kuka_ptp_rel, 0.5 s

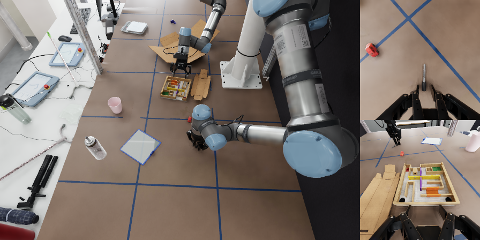R joints 24 -48 68 -30 106 5, 414 62 13, 11 58 -81, 98 -18 0, 79. L joints -37 -72 -102 -136 -115 69, 302 583 15, -1 0 -100, -75 66 0, 36. Camera 372 1111 1020, 2 -57 -82, -100 -3 -1

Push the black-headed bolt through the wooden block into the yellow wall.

R: GRIP(79.7)
L: PTP_REL {A1 0.34, A2 0.19, A3 -0.15, A4 -0.29, A5 0.57, A6 0.16}
L: GRIP(0.1)
